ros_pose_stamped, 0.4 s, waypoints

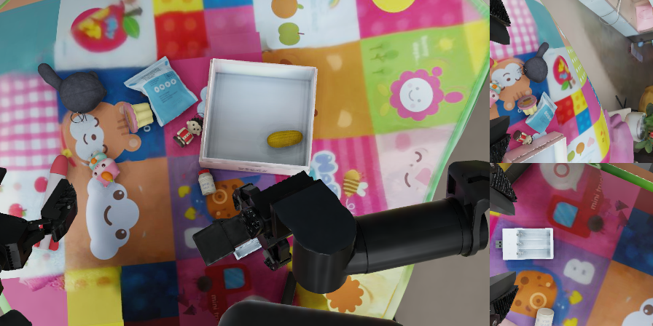R 272 14 59, -6 16 -99, 93 38 0, 70. L 378 328 246, 79 -22 -57, -28 -96 -1, 82. Camera 160 43 1133, 22 -2 -98, -10 -99 0
right_pose: {position: {x: 0.2717, y: 0.0141, z: 0.0589}, orientation: {x: -0.556, y: -0.827, z: -0.049, w: 0.070}}
right_gripper: {position: 0.0696}
left_pose: {position: {x: 0.3781, y: 0.3280, z: 0.2461}, orientation: {x: 0.878, y: -0.128, z: 0.458, w: 0.060}}
left_gripper: {position: 0.0824}

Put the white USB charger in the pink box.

right_pose: {position: {x: 0.2698, y: 0.0224, z: 0.0148}, orientation: {x: -0.557, y: -0.826, z: -0.050, w: 0.069}}
right_gripper: {position: 0.0693}
